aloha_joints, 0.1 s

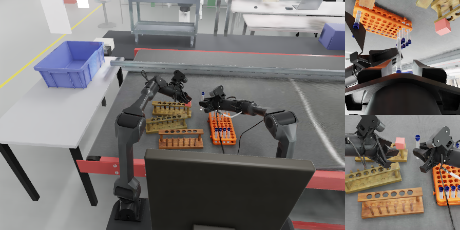R joints 15 102 -71 -79 -32 65, 463 -51 201, 62 72 -31, -76 66 1, 11. L joints -16 103 -98 -41 53 56, 429 42 257, 41 -68 -61, 86 51 1, 36. Camera -548 135 927, 78 -2 -63, -2 -100 0
[-0.287, 1.803, -1.715, -0.711, 0.922, 0.983, 0.44, 0.268, 1.785, -1.238, -1.385, -0.552, 1.143, 0.14]

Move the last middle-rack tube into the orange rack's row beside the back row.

[-0.207, 1.712, -1.573, -0.749, 0.898, 1.044, 0.44, 0.176, 1.784, -1.227, -1.424, -0.625, 1.144, 0.04]
